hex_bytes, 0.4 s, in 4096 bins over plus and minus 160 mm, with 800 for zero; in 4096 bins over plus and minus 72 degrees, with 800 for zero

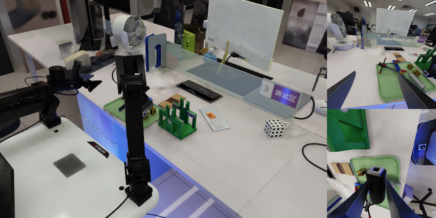R -108 671 1000, 26 94 22, -73 34 -60, 36. L -333 593 1155, 79 9 60, 61 -7 -79, 88. Camera 754, 0 55 83, 100 0 0

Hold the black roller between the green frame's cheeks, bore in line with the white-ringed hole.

8008008008008017F9FFF8008008008008008000B7
